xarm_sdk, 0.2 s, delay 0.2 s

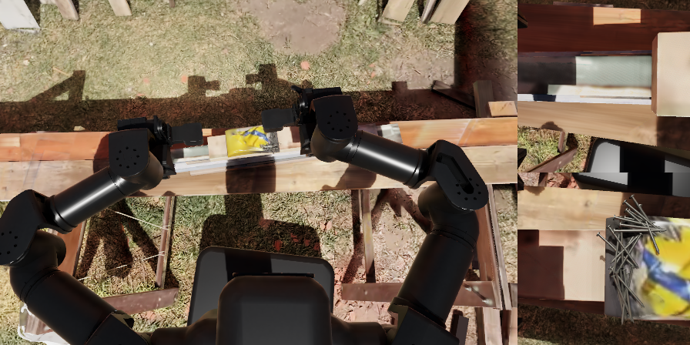R 492 -128 137, 0 0 -100, 99 11 0, 105. L 445 269 117, 0 0 -100, -99 -11 0, 105. Camera 158 13 1015, 26 -1 -97, -2 -100 0
right.set_servo_cartesian([492.1, -128.3, 137.5, 179.7, -0.2, 96.4])
right.set_gripper_position(850)
left.set_servo_cartesian([444.8, 269.0, 117.5, -179.8, -0.1, -83.9])
left.set_gripper_position(850)

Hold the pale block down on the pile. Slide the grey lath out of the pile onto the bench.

right.set_servo_cartesian([494.3, -120.1, 131.7, 179.9, -0.1, 96.4])
left.set_servo_cartesian([449.4, 262.4, 111.1, -180.0, -0.1, -83.8])
